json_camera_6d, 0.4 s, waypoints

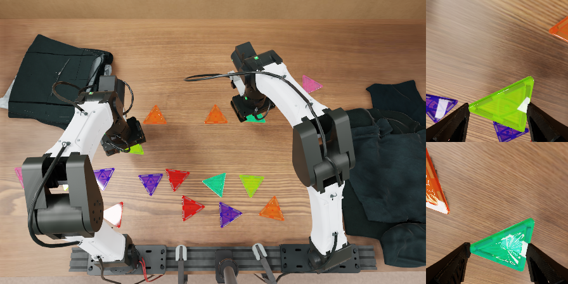R 111 -82 925, 1 34 94, 90 -41 14, 62. L -238 11 890, 0 36 93, 92 -37 14, 62. Camera 899, 0 -32 -95
{"right": {"position": [0.111, -0.082, 0.925], "rotation": [-0.429, -0.847, 0.315, 0.903, -0.407, 0.136], "gripper": 0.062}, "left": {"position": [-0.238, 0.011, 0.890], "rotation": [-0.400, -0.854, 0.333, 0.917, -0.373, 0.143], "gripper": 0.062}}

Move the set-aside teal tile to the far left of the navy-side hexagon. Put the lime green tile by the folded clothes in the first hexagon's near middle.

{"right": {"position": [0.101, -0.093, 0.932], "rotation": [-0.508, -0.815, 0.279, 0.861, -0.483, 0.157], "gripper": 0.056}, "left": {"position": [-0.232, 0.015, 0.894], "rotation": [-0.500, -0.815, 0.293, 0.866, -0.469, 0.174], "gripper": 0.056}}
